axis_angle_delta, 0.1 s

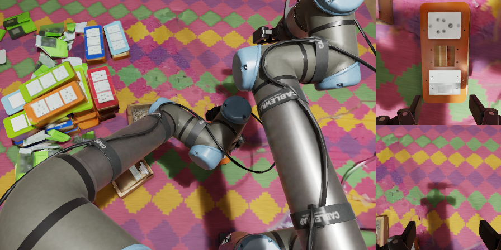R 548 -287 410, 47 0 -88, 2 -100 1, 88. L 332 -163 95, 0 0 -100, 24 -97 0, 69. Camera 25 -36 974, 42 -2 -91, 1 -100 2

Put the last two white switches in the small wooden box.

right position: 0.0 0.0 0.0
left position: 0.0 -0.1 -0.1; rotation: 0.76 0.50 0.43 0.1; gripper: 6.9
